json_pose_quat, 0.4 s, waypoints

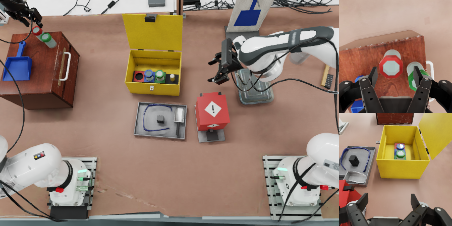R 455 -149 171, 7 70 -71, 99 -10 0, 88. L 664 667 299, 0 1 -100, -16 -99 -1, 64. Camera -39 5 1038, 32 4 -95, -1 -100 -5
{"right": {"position": [0.455, -0.149, 0.171], "rotation": [0.253, -0.686, -0.621, -0.282], "gripper": 0.088}, "left": {"position": [0.664, 0.667, 0.299], "rotation": [0.004, -0.997, 0.081, -0.002], "gripper": 0.064}}

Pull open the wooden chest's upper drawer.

{"left": {"position": [0.614, 0.603, 0.304], "rotation": [0.078, -0.996, 0.050, 0.002], "gripper": 0.034}}
